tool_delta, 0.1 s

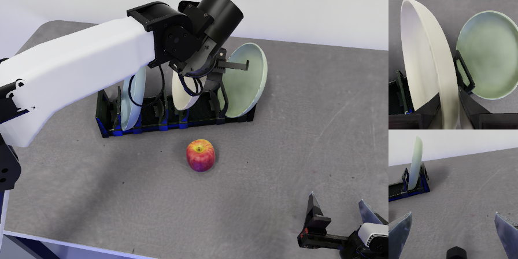R 247 482 227, 1 19 98, 98 19 -5, 88. L 23 397 486, 16 71 69, 98 -1 -21, 10. Camera 615, 0 78 63, 100 0 0

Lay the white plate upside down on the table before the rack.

L500500496503500501490
